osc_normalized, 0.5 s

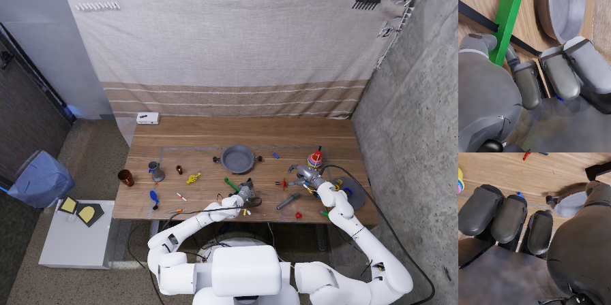R 491 -256 209, 8 45 -89, -96 29 6, 58, tips -56 -131 234, -55 -198 235, -22 -142 136, 2 -144 130, 17 -149 127. L 491 -8 42, 52 49 -70, 70 -71 2, 8, tips -67 161 210, -66 177 213, -40 150 120, -16 154 117, 1 158 112. Camera -108 40 1402, 54 1 -84, -1 -100 -2

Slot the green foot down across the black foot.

[0.000, 0.000, 0.000, 0.000, 0.000, 0.000, -0.27, 0.000, 0.000, 0.000, 0.000, 0.000, 0.000, 0.000, 0.000, 0.000, 0.000, 0.000, 0.000, 0.000, 0.000, 0.000, 0.009, -0.009, -0.024, 0.000, 0.000, 0.000, 1.00, 0.000, 0.000, 0.000, 0.000, 0.000, 0.000, 0.000, 0.000, 0.000, 0.000, 0.000, 0.000, 0.000, 0.000, 0.000]
